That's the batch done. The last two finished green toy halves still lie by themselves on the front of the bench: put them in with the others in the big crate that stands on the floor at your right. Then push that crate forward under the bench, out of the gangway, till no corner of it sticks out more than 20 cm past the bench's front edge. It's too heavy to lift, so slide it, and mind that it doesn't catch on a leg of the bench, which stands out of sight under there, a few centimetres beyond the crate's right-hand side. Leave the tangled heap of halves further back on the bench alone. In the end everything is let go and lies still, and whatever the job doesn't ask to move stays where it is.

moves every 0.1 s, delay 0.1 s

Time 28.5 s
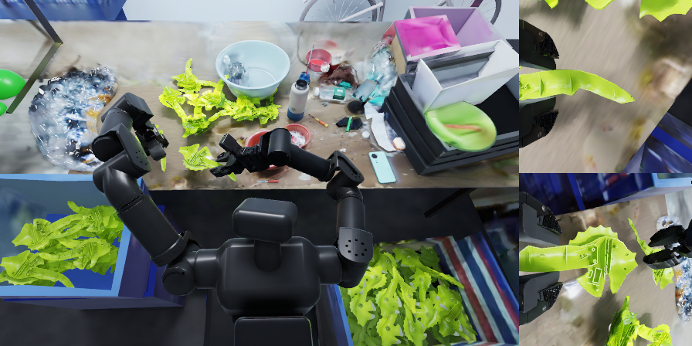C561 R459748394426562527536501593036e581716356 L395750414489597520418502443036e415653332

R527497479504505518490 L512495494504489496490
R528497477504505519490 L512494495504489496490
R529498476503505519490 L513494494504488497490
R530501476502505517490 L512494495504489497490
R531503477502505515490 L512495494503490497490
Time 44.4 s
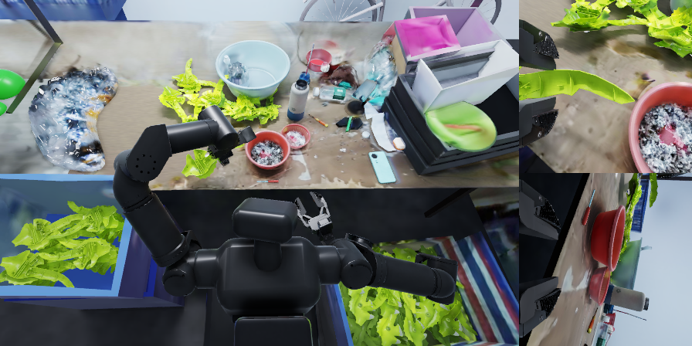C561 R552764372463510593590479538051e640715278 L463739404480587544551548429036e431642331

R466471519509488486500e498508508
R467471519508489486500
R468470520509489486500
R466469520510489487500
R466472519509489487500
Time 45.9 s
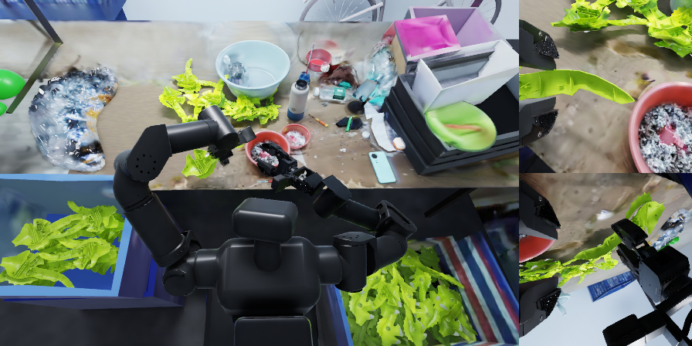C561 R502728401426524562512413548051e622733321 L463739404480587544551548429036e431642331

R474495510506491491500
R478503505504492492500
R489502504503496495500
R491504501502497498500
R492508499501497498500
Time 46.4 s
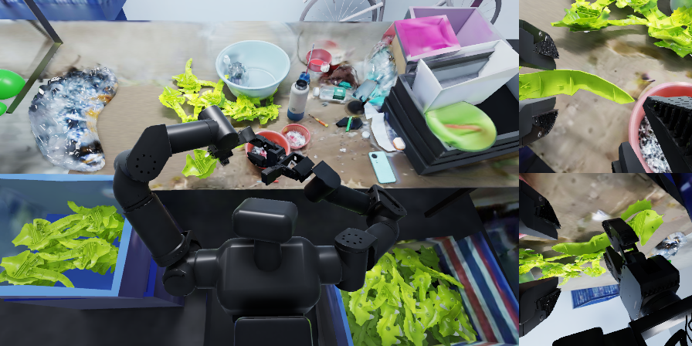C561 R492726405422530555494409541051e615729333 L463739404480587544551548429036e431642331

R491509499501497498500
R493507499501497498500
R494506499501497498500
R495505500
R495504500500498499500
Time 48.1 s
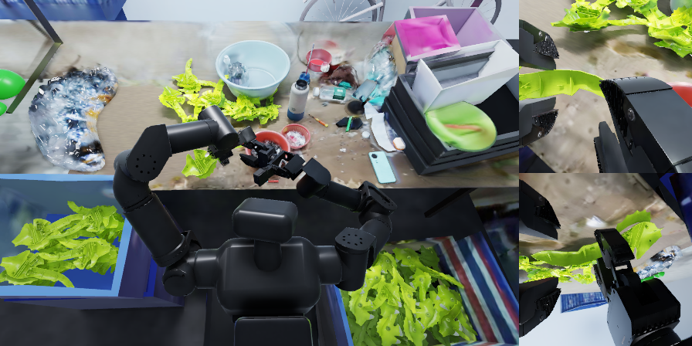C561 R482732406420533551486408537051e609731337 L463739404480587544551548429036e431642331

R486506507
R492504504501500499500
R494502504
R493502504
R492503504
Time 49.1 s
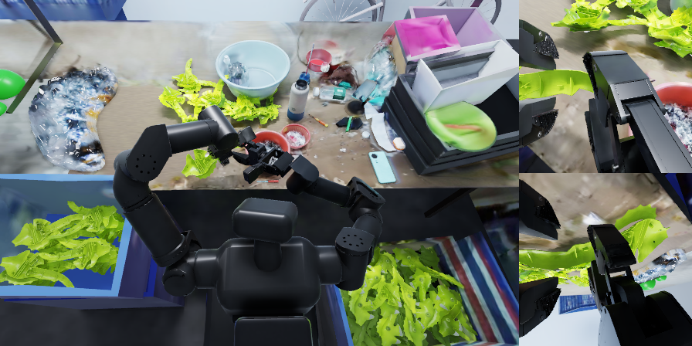C561 R475736411421534551484408536051e601732342 L463739404480587544551548429036e431642331

R496501502500500500460
R498500500500500500460
R499500500500500500465
R500501499500500500483
R500501499500500500484
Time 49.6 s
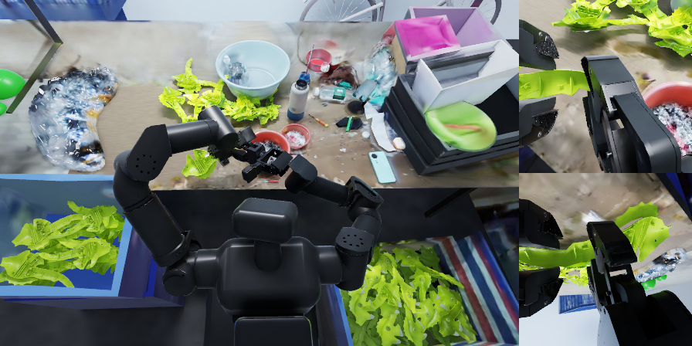C561 R474736411421534551484408536026e600732342 L463740404479587544551548429036e431642331

R500501499500500500484
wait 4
L500499500500500500523
L500499500500500500523
L500500500500500500521
L500500500500500500510
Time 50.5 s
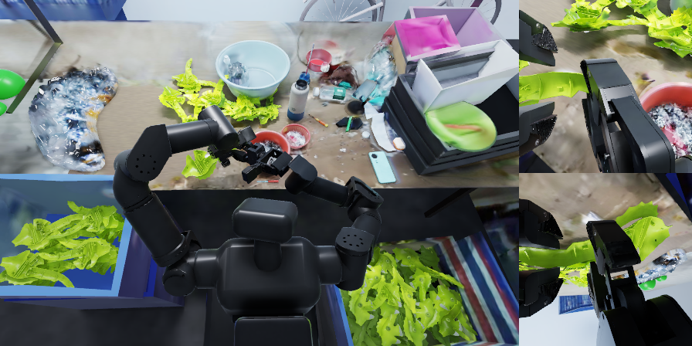C561 R474737411421534551484408536026e600732342 L463739404480587544551548429053e431642331

R500498501
hold
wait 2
L502489494
L505478488
L501469487
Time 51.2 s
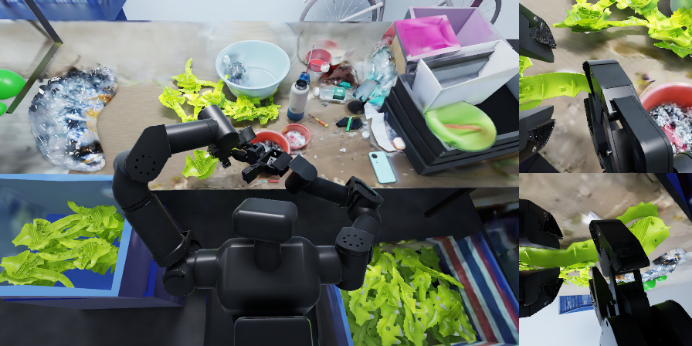C561 R474736411421534551484408536026e600732342 L463737403479587544551548429059e431641330

L495467488
L492466488
R506501498499502502490 L483471493
R512502495497503504490 L474476498
R512503494497503503490 L477485500
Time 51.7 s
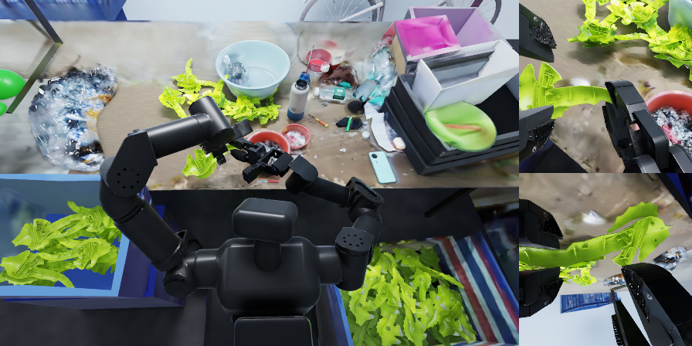C561 R475736411421533552486408537026e601733341 L458722398480587544551548429059e427636321

R519503492496506506490 L488491500
R528503488494509509490 L493496499e500495492
R522505489494506506490 L496498499e503493492
R522504488495506506490 L497499500
R529504488494508509490
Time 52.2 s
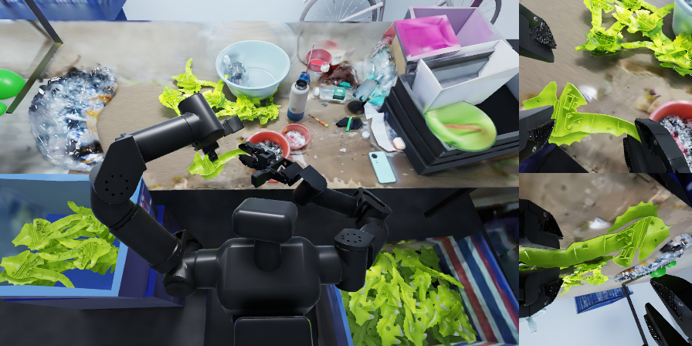C561 R487738407424529558502411546026e609737331 L453718398480587544551548429059e423635317

R528507487494508508490
R528506486495508508490
R530507484494509509490 Le505494495
R531508485494509508490 Le506494494
R530508485495508508490 L498499500
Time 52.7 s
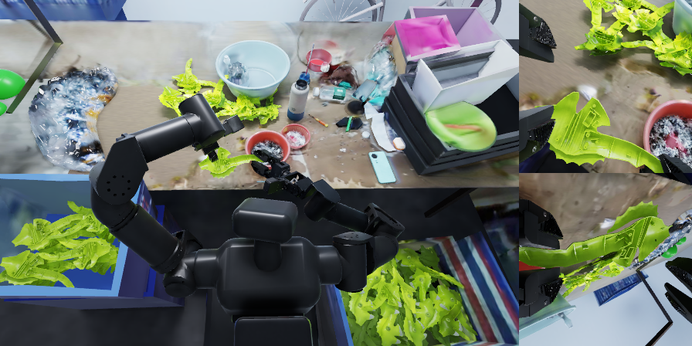C561 R500741401429525566520417553026e617740318 L453718398480587544551548429059e424634317

R531509485495509508490
R533511484495509508490e516502458
R519507489497505505490e509502472
R520509489497505505490
R526509486497507507490
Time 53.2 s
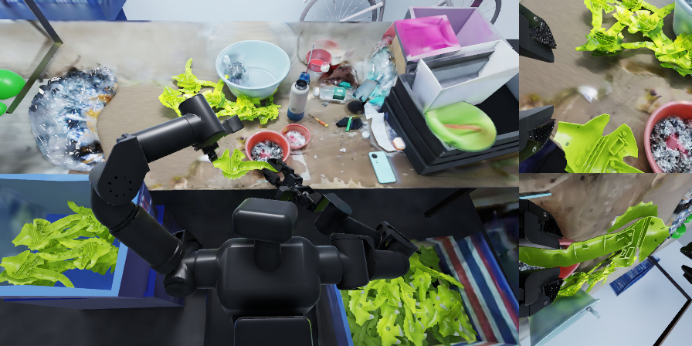C561 R514745395436521573537425554026e625741301 L453718398480587544551548429059e425633316

R532513483496509507490 Le504496496
R522509488497506504490 Le504496496
R521510488497506504490
R526510486497508506490
R530515482496508507490
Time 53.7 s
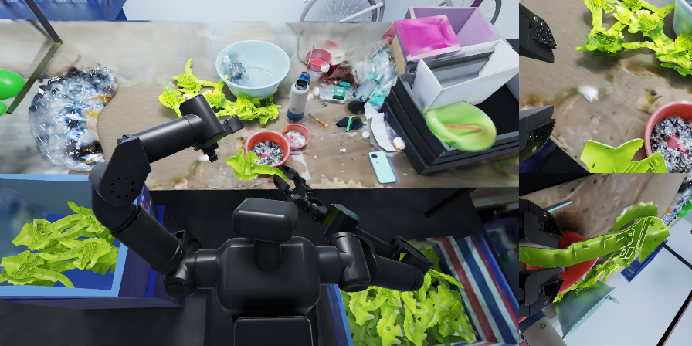C561 R527749389443518580552432552026e631735287 L453718398480587544551548429059e426632315

R521511487498505505490
R522513488498506504490
R528514486497508505490
R532518483496508506490
R522514488497506504490e501488475
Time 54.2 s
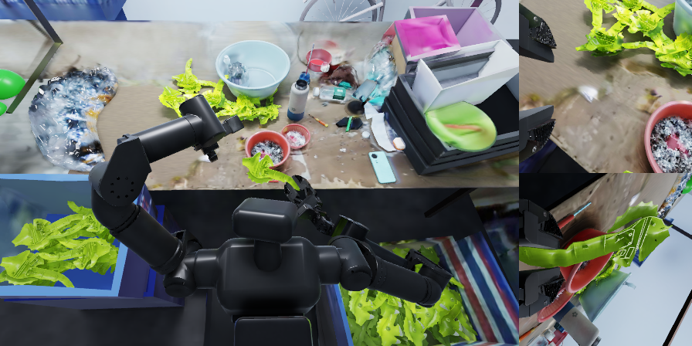C561 R539754382452515586566441547026e636725275 L453718398480587544551548429059e426632315

R523515488497506504490e497492473
R527513485498507506490
R533518483497509506490
R523514488497507503490
R522513488497506504490
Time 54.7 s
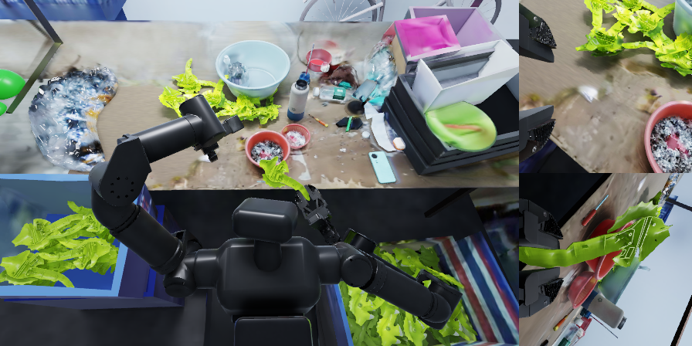C561 R552760375461515591576450541026e635719261 L453718398480587544551548429059e426632315

R527512486498507506490
R533518483497509506490
R523513488497506504490
R522512488497506504490
R527512486498508505490
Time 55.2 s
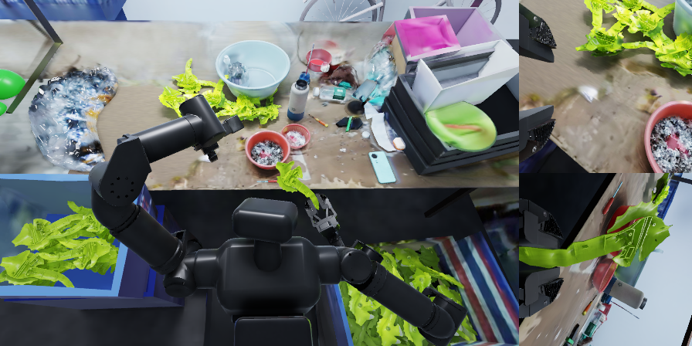C561 R564766369470515594585459533026e632715250 L453718398480587544551548429059e426632315

R533518482497509506490
R522513487497506504490
R522513488497506504490
R527512486498508506490e488497482
R533517482497509506490e486497480 Le503497497
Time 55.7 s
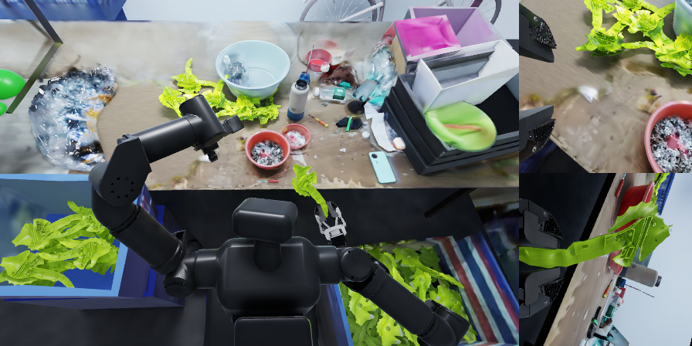C561 R577771362481516597592468523026e628712243 L453718398480587544551548429059e426632315

R522512487498506504490 Le503497497
R521512487497506504490
R525514484497507505490
R529518480496508505490
R520513486497506504490
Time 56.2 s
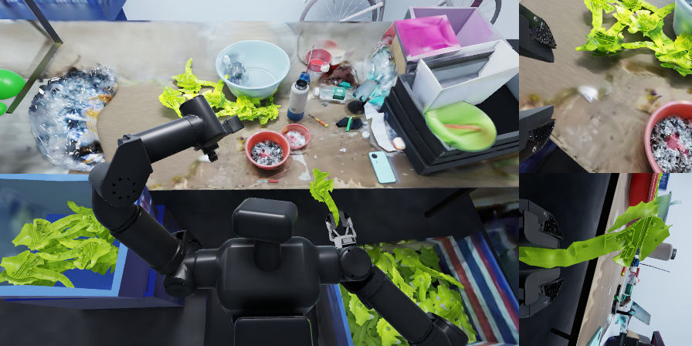C561 R590777355492518598597478512026e623710236 L453718398480587544551548429059e427632314

R518513485497506504490
R522515482496507504490
R527520477495508504490
R518513484497506503490
R517514483496506503490e491498491
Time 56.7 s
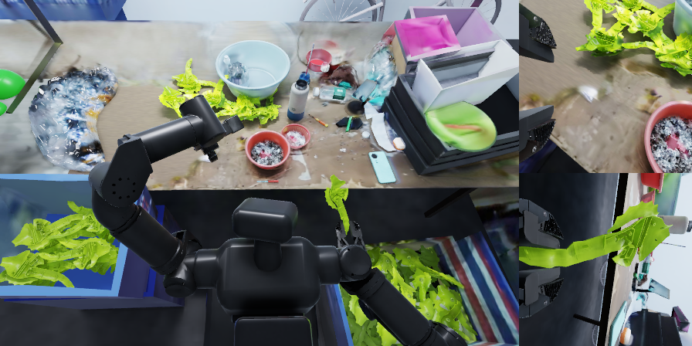C561 R601784347503523597599485501026e620708232 L453718398480587544551548429059e427632314

R521516480495507504490
R526519476495508503490
R516512484497505502490
R515514482496506502490
R518517479495507502490
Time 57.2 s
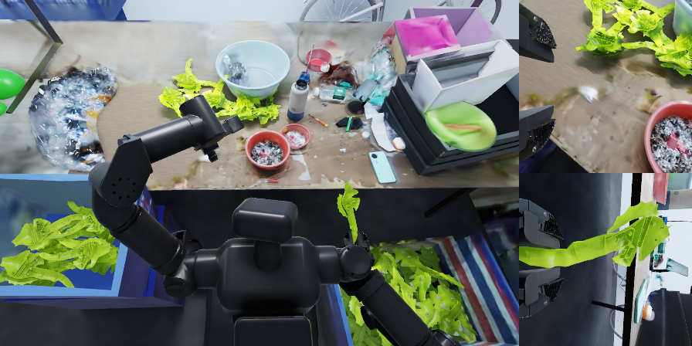C561 R611791339512529595599490490026e617707229 L453718398480587544551548429059e427632314

R522521474494508502490
R515514482496505502490
R513514481495505501490
R516517477494507501490e490497492
R520521472493509501490e488498491
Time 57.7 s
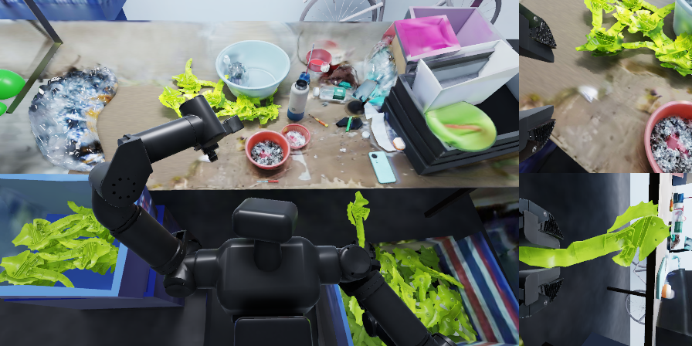C561 R620798329522537590598492480026e614706227 L453718398480587544551548429059e427632314

R514514481495506501490
R512514481495505500490
R515518475494506500490
R518522470492508500490
R512516479494505500490
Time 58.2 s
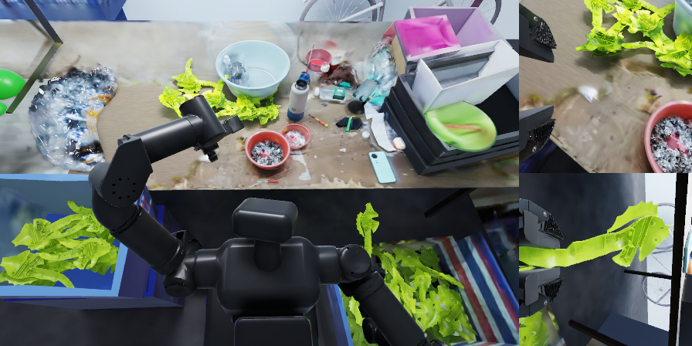C561 R629806318532546583594490468026e611706224 L453718398480587544551548429059e427632314

R510515480495505500490
R513518475493506500490
R516522470492507500490
R511514479495505500490e492501495
R510515479494505500490e491502494
